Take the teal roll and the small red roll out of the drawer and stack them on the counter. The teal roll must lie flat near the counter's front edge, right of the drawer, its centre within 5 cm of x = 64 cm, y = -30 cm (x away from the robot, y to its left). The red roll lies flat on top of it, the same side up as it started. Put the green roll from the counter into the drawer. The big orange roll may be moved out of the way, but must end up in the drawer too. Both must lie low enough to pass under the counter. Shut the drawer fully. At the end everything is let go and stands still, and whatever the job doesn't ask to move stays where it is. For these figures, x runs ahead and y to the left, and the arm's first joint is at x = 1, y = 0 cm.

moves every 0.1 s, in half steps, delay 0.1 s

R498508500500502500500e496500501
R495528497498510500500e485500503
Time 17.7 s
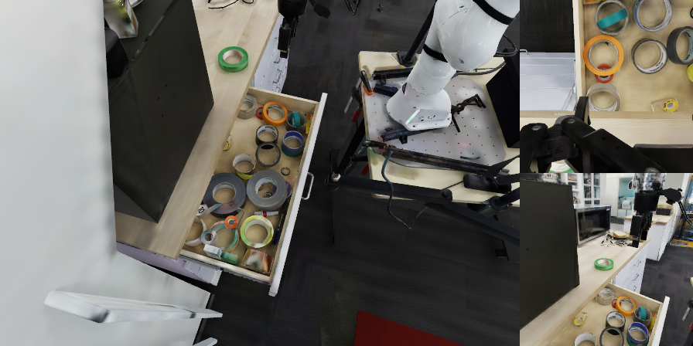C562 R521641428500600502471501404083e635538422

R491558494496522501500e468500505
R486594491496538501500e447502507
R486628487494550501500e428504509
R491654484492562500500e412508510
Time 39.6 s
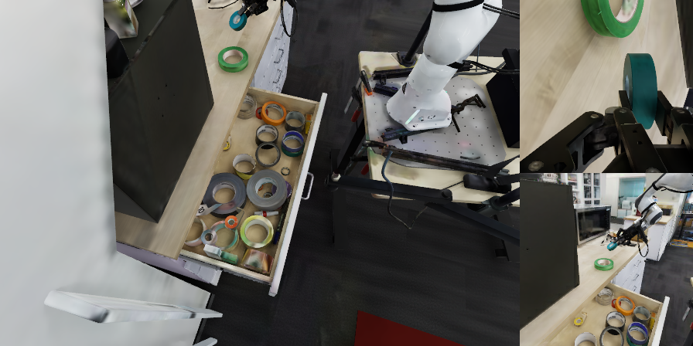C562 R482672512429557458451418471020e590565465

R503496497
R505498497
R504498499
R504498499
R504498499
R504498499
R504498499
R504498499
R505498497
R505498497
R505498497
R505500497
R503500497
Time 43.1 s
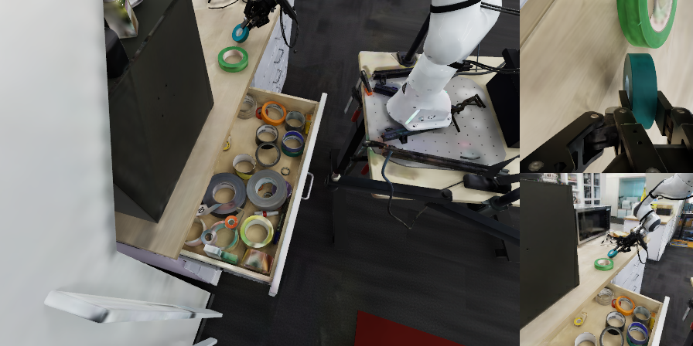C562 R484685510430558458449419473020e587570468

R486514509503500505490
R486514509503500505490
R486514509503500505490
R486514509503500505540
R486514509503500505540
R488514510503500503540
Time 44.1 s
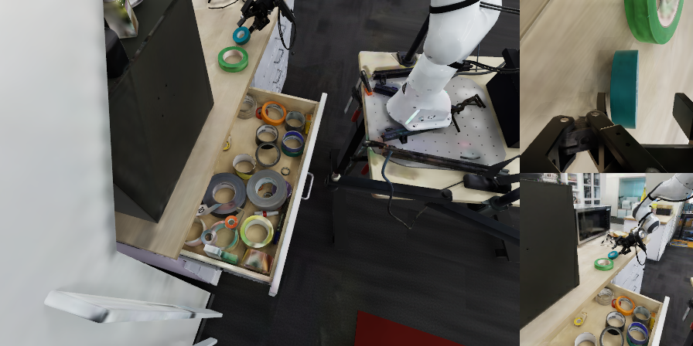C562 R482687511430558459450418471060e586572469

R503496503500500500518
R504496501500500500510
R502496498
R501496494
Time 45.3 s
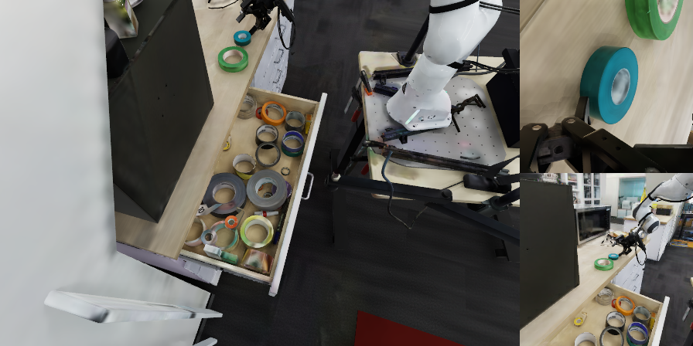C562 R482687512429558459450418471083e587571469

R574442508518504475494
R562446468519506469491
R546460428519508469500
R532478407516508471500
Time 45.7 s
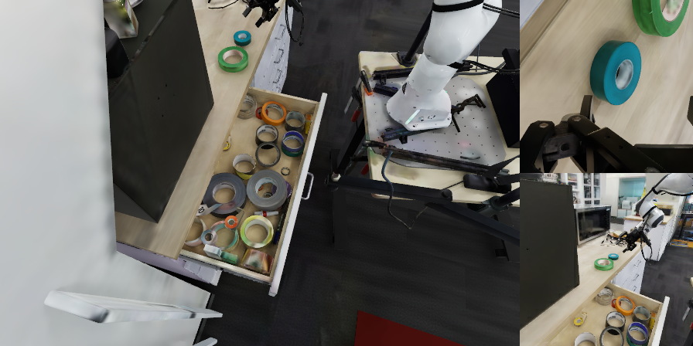C562 R489681515434566465443425466074e590564464

R529496392516506471495
R531506394516506471495
R534508399516508473500
R536506399516508475495
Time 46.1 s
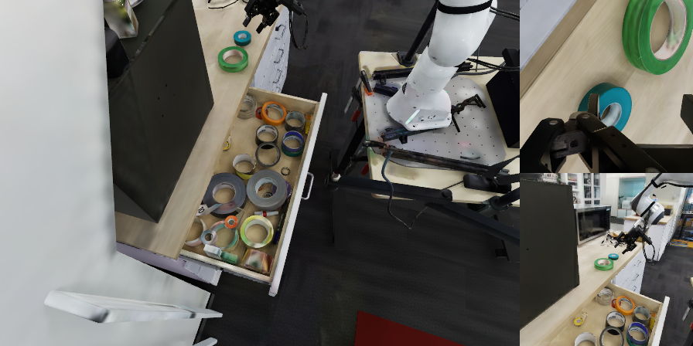C562 R491680500442577473433436461067e592556453

R536504399516508475495
R536500399516508475500
R530496427512506480500
R528496426512506482500
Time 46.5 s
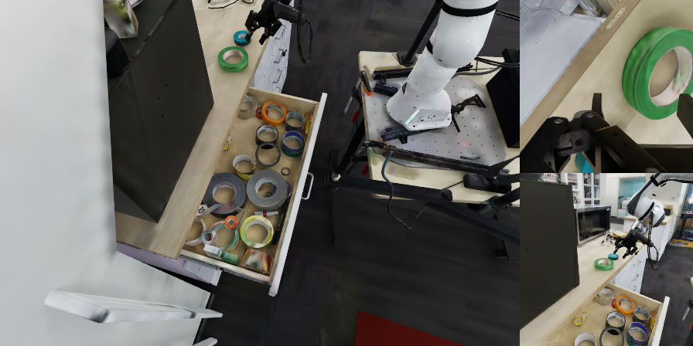C562 R493682485451585481425448459062e593552444

R528498426514508483500
R530500416515508479500
R523498429512506484500
R523498423512506484491
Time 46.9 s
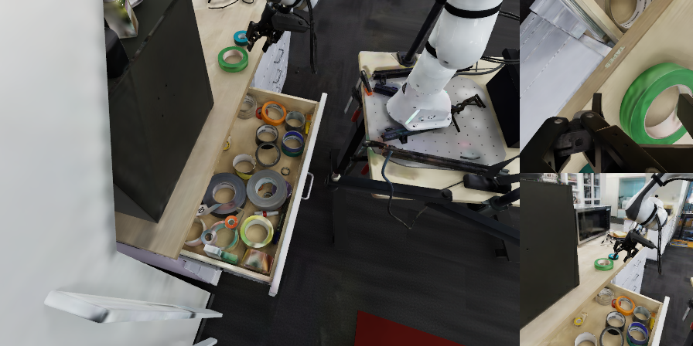C562 R496683474459590488420458457062e595549438

R526498426514508483491
R528500418516510481493
R522498433511508486500
R521506429513508486495
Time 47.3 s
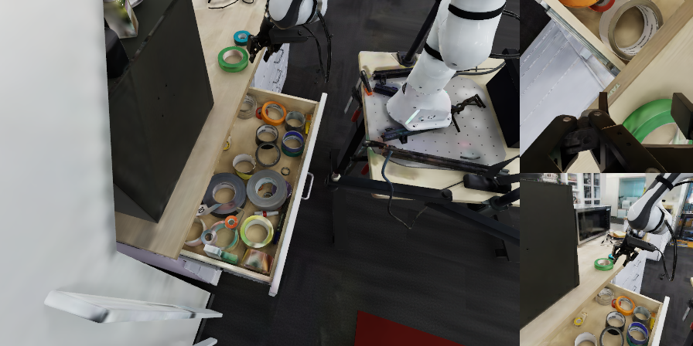C562 R498684462467594495416468456053e596548432

R521514433514508483495
R520524427517510479500
R515518442514508484500
R512536445508508490500
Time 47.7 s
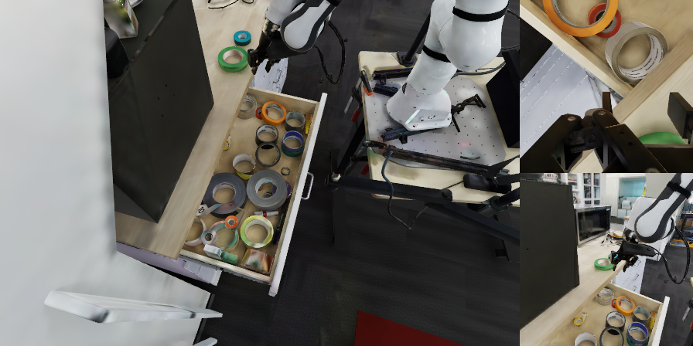C562 R500686451475597502413479456048e597547426

R510554455504506493500
R509572457503506495500
R502562472505504497500
R500572473
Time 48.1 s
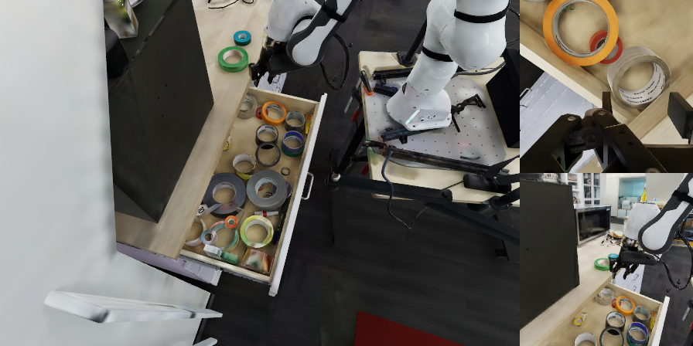C562 R502692442479598504412483457048e594549423

R497580475
R497588475
R496576479
R497572487
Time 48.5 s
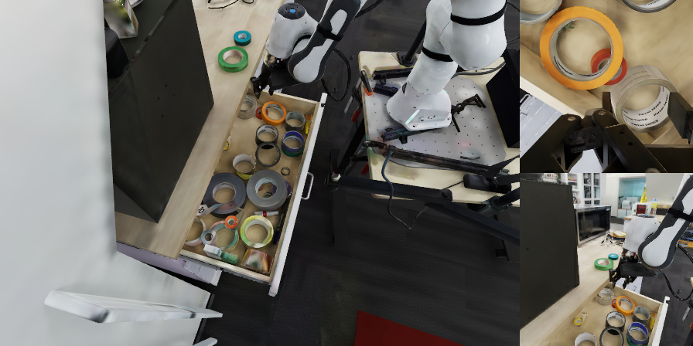C562 R504702438479598505412484456048e587553420

R495562495
R494554499
R492548500
R491542502
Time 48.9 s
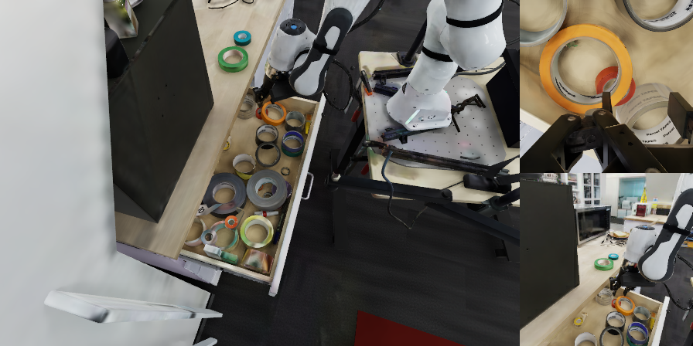C562 R505711435480598506411484457048e581558419

R491536502
R491532502
R491530502
R491528502
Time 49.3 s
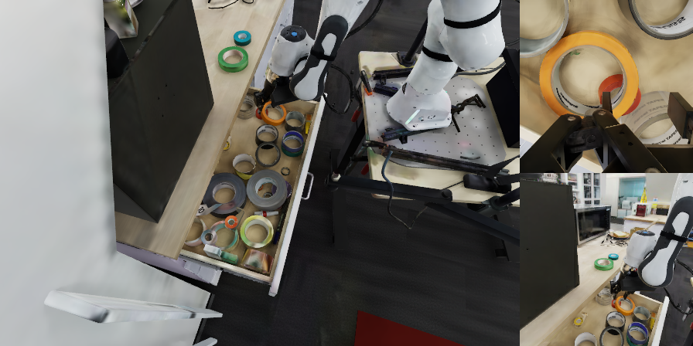C562 R506715435480598506411484457048e578560420

R491528502
R489524504
R489520504
R489514506
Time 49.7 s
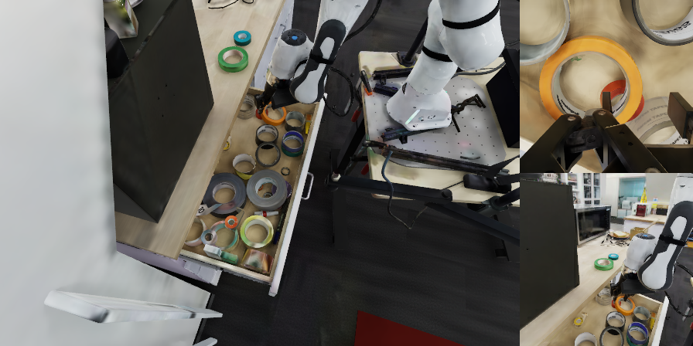C562 R506718434479598506411484457048e576562420

R489512506
R489510506
R489510506
R491508504
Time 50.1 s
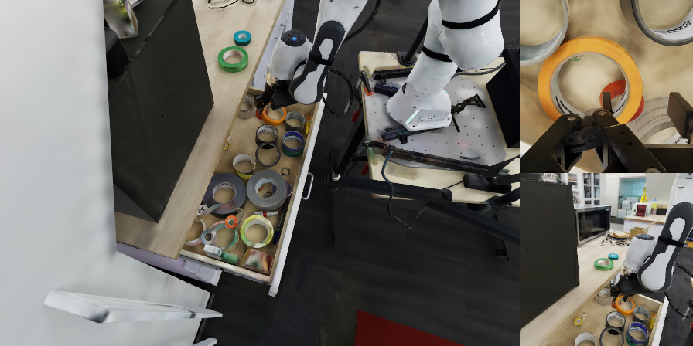C562 R506718434479598506411484458048e576563420

R493508503
R498504502
hold
hold
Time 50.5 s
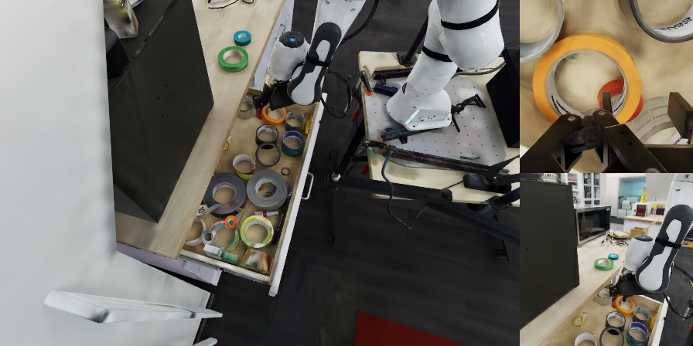C562 R505719435479598506411484458048e574564420

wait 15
R491516502
R481534504
R481548504
R483562504
R487562505
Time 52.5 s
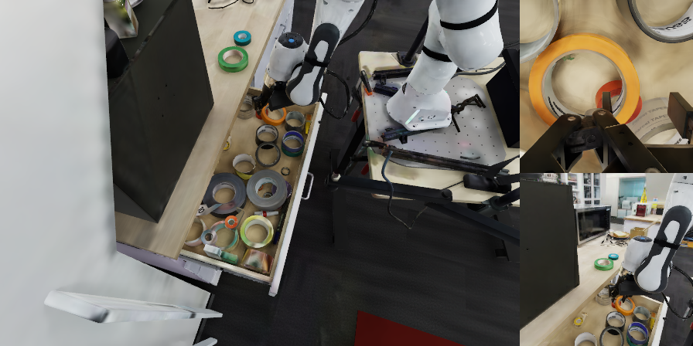C562 R504721435479598506411483458048e573565421

R491558504
R495544503
R498532502
R498522502
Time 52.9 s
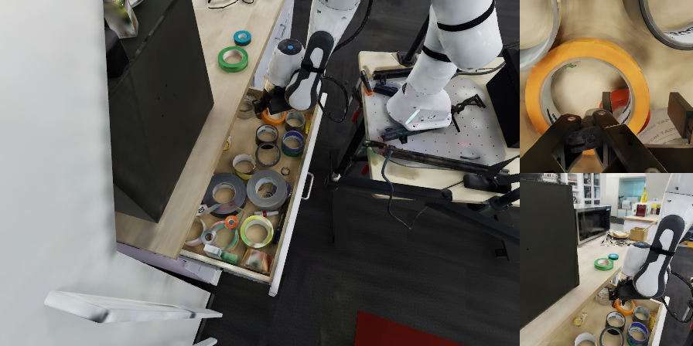C562 R504726435479598506411484458048e570569421

R496518501
R495516503
R495516503
R495516503502498500460
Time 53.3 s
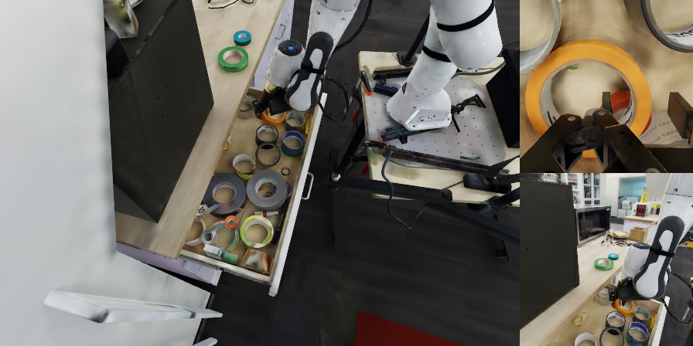C562 R505727435479598506411483458048e569570422

R496516501502498500460
R494514501500500500460
R494510499500500500464
R496504499500500500473
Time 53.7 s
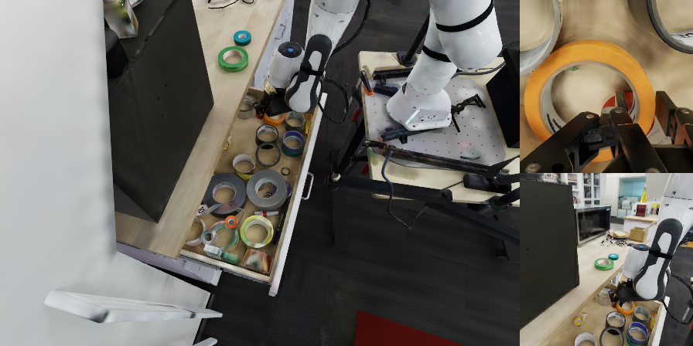C562 R504728435479598506411484457022e568571422

R498500500500500500480
R500502500500500500481
R500502500500500500481
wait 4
R500490498
R502476498
R502454498
R505432497
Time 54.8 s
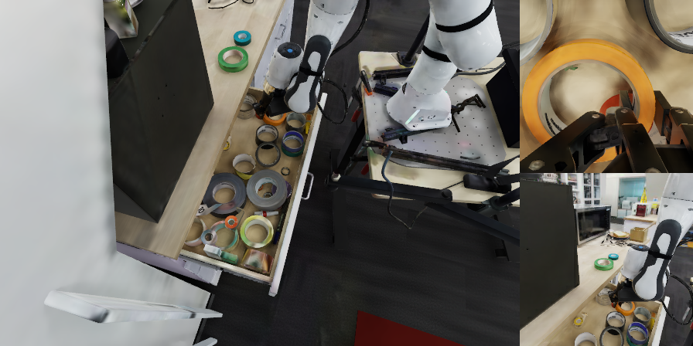C562 R504729435479598506411483457019e569571421

R507402495
R515380495
R534368473497496487490
R550366449493492476490
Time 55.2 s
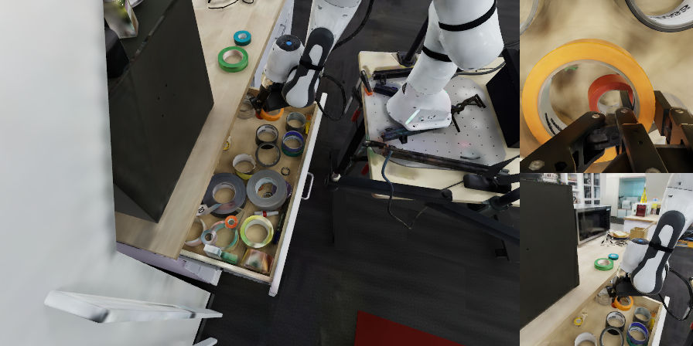C562 R501720436478597507411483457019e573566419

R556400422492490472490
R557434404491490474490
R555468407495492476490
R559494415496494479490
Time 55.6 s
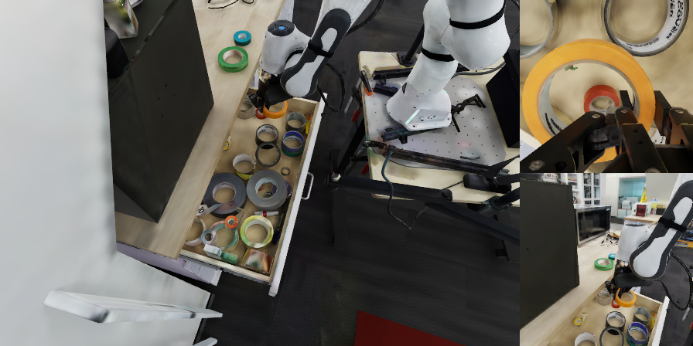C562 R504708426488599502413491452019e583557414

R560508421498496479490
R557512426498496481490
R546508448499498485490
R541514462500502490490
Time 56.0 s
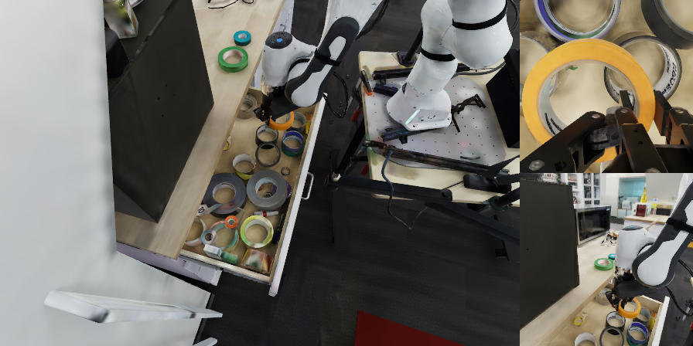C562 R510711413497600499414497448019e584557410

R537518471502504492490
R536520475501504494490
R534518477
R529514478
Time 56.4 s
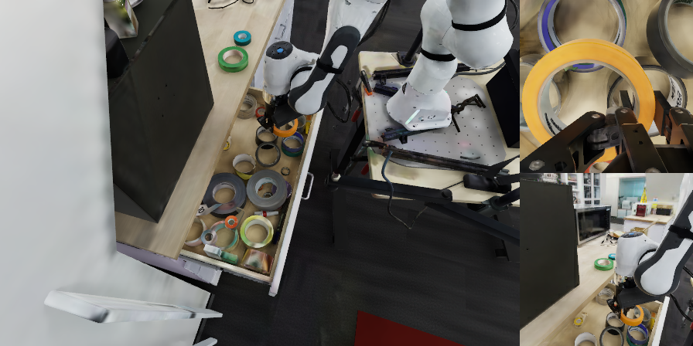C562 R514715408500600499415500447019e583558408

R524510483
R522506484
R521504486502506500490
R521502486502506502490
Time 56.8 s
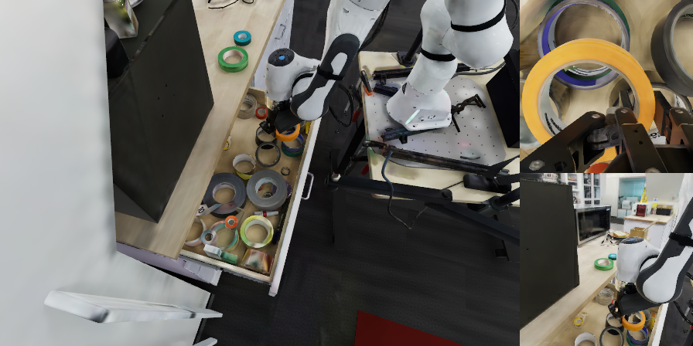C562 R516718406501600499415500447019e581560406

R522502484
R519500488
R516496491
R513492497
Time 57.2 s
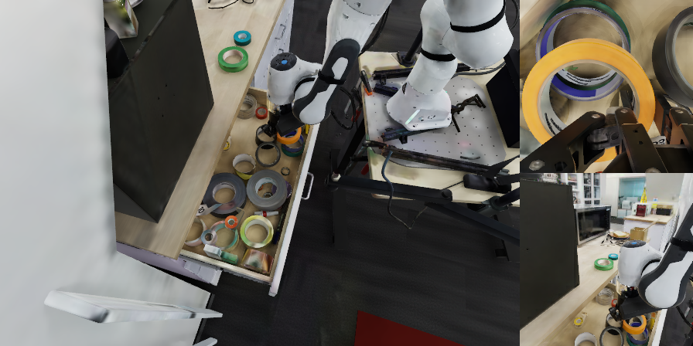C562 R517720404500600499415500447019e580561405

R513490499
R513488499
R513488499
R511488498
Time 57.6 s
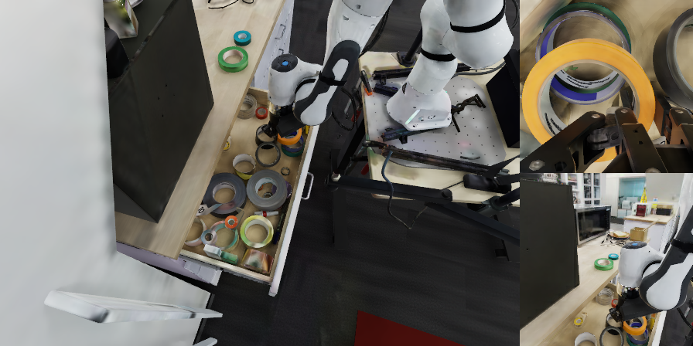C562 R517720404500600500414500449019e580561405

R508486500
R504486501
R502488502
R502494502
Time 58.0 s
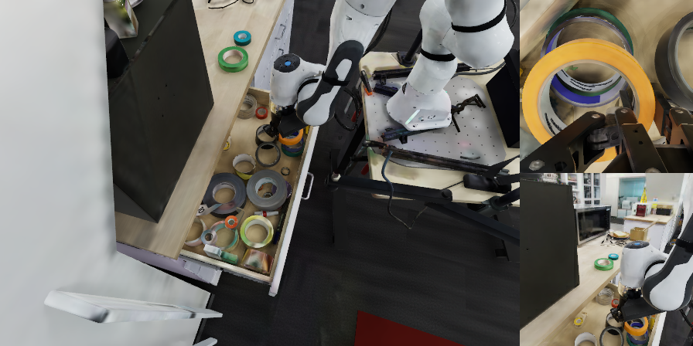C562 R518719404500600500414500450019e582560405

hold
hold
hold
hold
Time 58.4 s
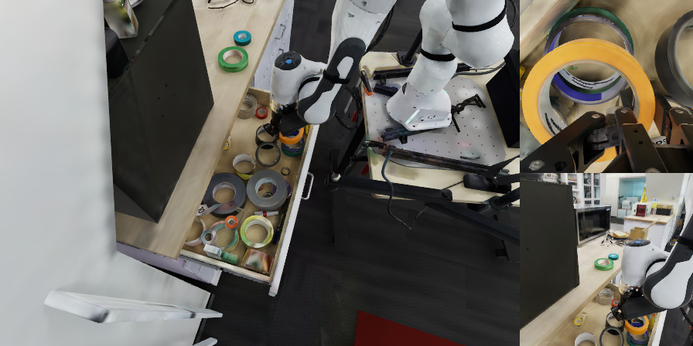C562 R519718404500600500413499450019e582559405

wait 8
R496502499
R496502499
R496502499
R492508500
R489514502
R491518502
R495520503
R499514504
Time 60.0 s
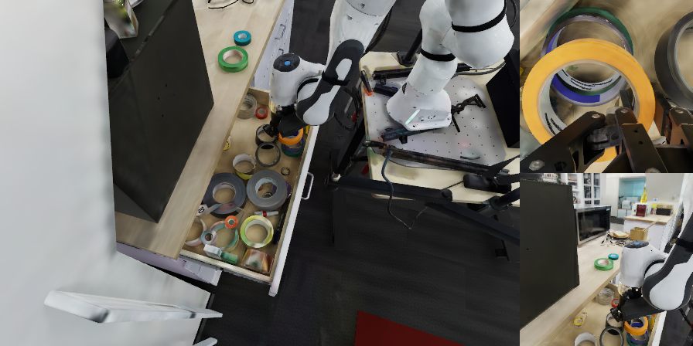C562 R518719404500600500414500449019e582560405

R501510504
R499504506
R497502505
R497502505500502502525
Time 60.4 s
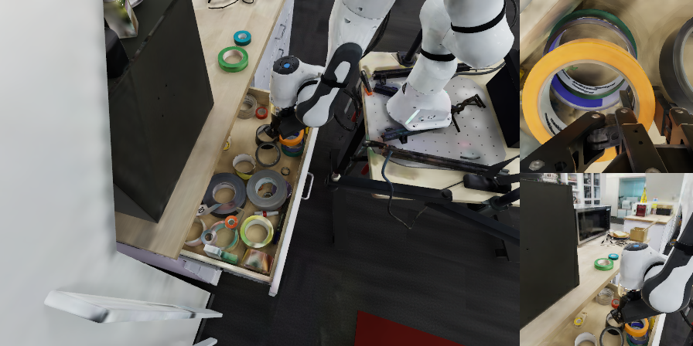C562 R519721404501600500414501449019e581561404

R497502505500502502525
R497502505500502502524
R497502503500500502517
R497502503500500502508
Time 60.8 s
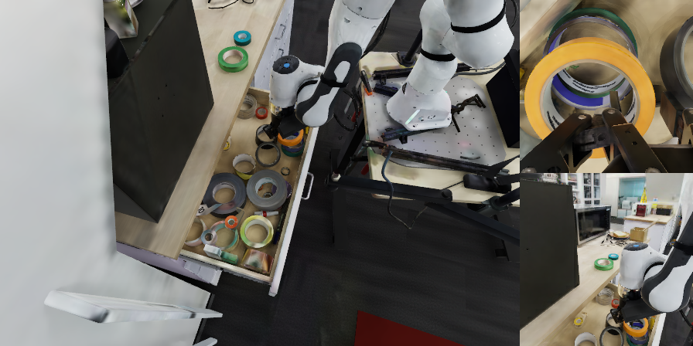C562 R519721404501600500414501449039e581561404

hold
hold
hold
hold
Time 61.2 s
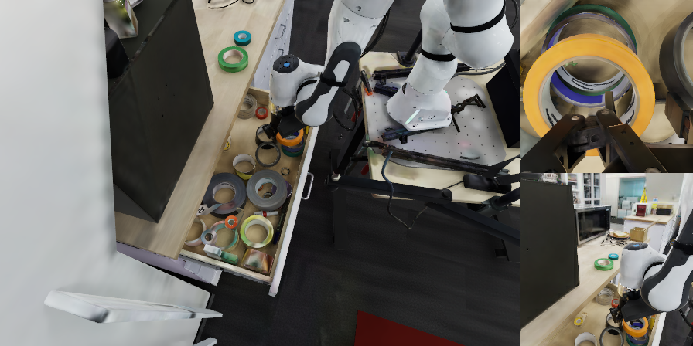C562 R518721405500600500414500449043e580561405

hold
hold
hold
R506482499
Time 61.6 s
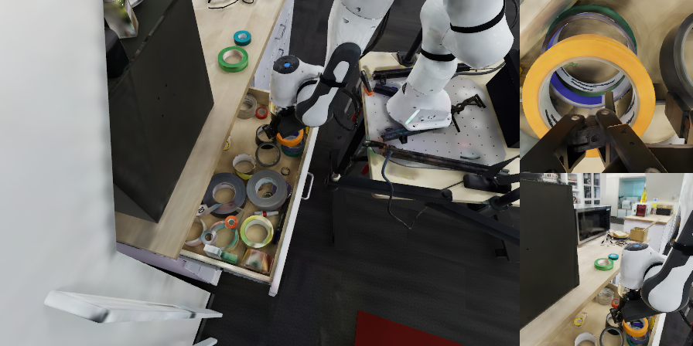C562 R518721404500600500414500449043e580561405

R512468501
R514440503500516502500
R517412506499530506500
R506416528499544506500
R499428545496550507500
